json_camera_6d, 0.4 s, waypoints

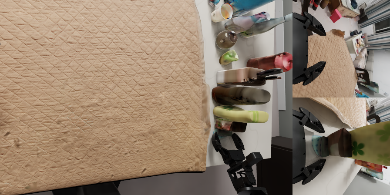R 375 166 1066, -15 -79 60, 92 10 37, 105. L -445 -191 562, 3 -78 63, 82 37 43, 105. Camera 851, 38 2 -93
{"right": {"position": [0.375, 0.166, 1.066], "rotation": [0.354, -0.606, -0.712, 0.923, 0.105, 0.370], "gripper": 0.105}, "left": {"position": [-0.445, -0.191, 0.562], "rotation": [0.568, -0.505, -0.650, 0.822, 0.375, 0.428], "gripper": 0.105}}

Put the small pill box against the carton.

{"right": {"position": [0.377, 0.183, 1.052], "rotation": [0.356, -0.605, -0.712, 0.922, 0.104, 0.372], "gripper": 0.105}, "left": {"position": [-0.445, -0.191, 0.562], "rotation": [0.569, -0.505, -0.649, 0.822, 0.375, 0.428], "gripper": 0.105}}
